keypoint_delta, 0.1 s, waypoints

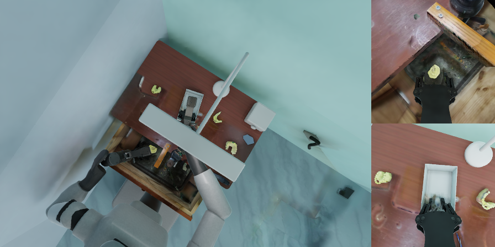R 14 1175 128, 10 87 48, 98 0 -20, 29. L -209 1282 -77, 56 82 12, 21 1 -98, 62. Camera 1199, 0 100 6, 100 0 0

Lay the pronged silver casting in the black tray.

R501506500526499495469499507 L499501501500498503503498494
